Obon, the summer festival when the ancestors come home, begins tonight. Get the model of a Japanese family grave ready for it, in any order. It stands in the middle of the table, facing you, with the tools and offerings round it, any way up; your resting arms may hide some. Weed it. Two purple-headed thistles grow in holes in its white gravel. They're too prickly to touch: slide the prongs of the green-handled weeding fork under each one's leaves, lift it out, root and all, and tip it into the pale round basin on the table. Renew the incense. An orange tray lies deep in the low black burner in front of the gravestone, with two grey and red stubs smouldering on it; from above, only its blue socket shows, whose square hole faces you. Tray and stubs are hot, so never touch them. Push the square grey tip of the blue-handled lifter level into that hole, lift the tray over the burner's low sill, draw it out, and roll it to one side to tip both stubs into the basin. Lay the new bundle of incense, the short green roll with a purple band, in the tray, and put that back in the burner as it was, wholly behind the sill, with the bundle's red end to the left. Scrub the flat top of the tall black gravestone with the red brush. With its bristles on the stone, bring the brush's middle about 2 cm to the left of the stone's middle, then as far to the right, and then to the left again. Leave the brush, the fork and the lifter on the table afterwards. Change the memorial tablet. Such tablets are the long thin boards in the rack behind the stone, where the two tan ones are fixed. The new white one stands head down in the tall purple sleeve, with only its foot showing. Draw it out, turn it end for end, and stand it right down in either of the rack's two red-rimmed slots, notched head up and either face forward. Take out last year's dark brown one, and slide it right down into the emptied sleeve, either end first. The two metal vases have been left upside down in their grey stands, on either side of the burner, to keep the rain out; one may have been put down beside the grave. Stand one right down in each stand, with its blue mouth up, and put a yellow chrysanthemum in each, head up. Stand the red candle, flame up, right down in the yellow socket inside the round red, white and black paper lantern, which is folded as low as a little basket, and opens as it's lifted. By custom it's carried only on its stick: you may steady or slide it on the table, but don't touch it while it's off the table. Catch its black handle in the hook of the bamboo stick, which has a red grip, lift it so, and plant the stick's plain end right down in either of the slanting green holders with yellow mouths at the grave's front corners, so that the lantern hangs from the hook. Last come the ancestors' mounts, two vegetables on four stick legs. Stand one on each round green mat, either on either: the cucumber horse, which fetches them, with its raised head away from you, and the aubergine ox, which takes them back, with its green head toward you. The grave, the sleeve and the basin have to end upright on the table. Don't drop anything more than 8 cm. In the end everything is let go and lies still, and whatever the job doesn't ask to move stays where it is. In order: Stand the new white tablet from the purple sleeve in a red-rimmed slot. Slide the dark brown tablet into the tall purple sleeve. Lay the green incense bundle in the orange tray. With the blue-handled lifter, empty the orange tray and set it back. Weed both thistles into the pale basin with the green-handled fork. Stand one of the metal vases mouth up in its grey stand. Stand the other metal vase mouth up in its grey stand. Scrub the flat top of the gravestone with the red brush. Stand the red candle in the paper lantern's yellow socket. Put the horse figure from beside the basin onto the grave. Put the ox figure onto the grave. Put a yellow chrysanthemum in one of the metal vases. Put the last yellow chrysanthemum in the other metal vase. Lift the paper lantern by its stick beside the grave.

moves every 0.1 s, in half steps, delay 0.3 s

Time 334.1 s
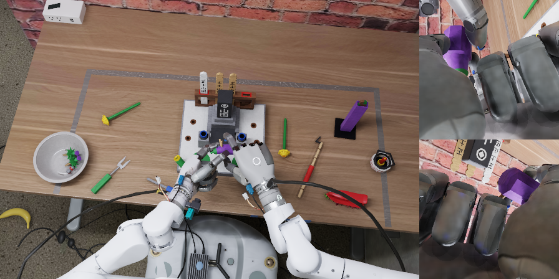C568 R514778356457572555495559419040e618749255 L511778354593493536483578560026e402776251

R521464472
R527452463
R526454461
R516472476
R503488492
hold
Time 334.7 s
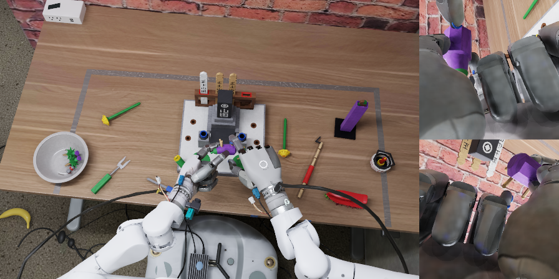C568 R519770351457572555494559419040e621742253 L511778354593493536483578560026e402776251

hold
hold
hold
R504496498499510512500 L478488504493496487500
